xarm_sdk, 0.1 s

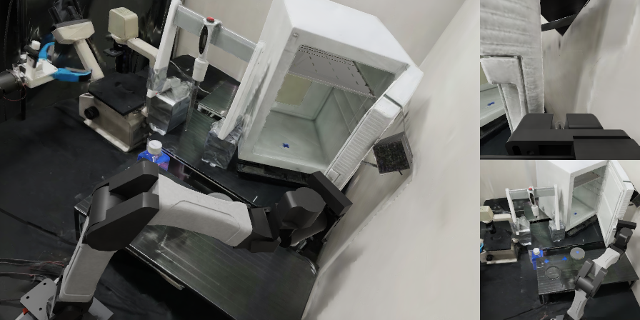R 427 -373 170, 91 -42 -2, -42 -91 2, 0. Camera -181 -294 699, 73 22 -64, 49 -82 28
arm.set_servo_cartesian([426.9, -372.8, 170.1, 133.4, -88.2, 21.5])
arm.set_gripper_position(0)

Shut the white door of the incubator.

arm.set_servo_cartesian([430.4, -377.3, 154.6, 182.5, -86.9, -28.2])
